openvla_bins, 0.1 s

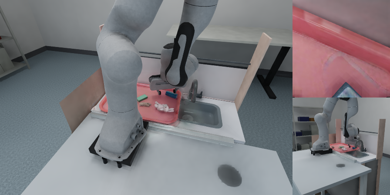R 121 -32 899, 4 72 70, 99 -10 5, 75. Camera 541, 0 -80 -60

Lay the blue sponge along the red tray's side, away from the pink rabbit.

127 130 125 128 124 124 246
